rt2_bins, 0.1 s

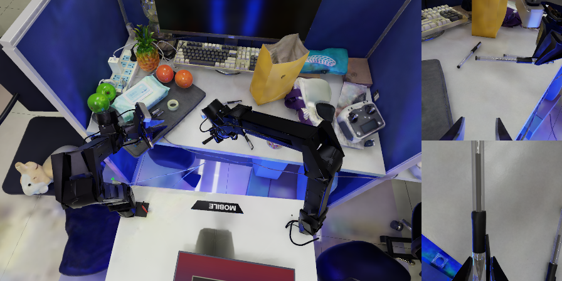R 295 11 81, 39 15 -91, 62 -78 14, 13. L 284 222 131, 52 -82 -24, -83 -55 6, 24. Camera -176 14 894, 47 3 -88, 9 -100 1

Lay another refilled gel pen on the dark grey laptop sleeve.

0 129 127 131 127 126 138 255 127 117 133 122 124 121 185
